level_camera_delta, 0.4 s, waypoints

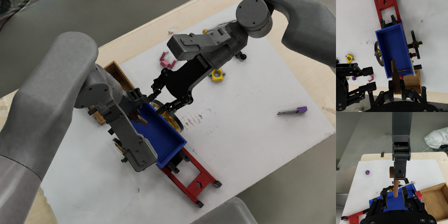R -21 753 268, -74 44 -51, -56 2 83, 28. L -76 747 243, 21 97 8, -83 22 -52, 12. Camera 1038, 0 95 31, 100 0 0

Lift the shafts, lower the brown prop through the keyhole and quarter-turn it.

R594598453503486513498 L543398443490502501488
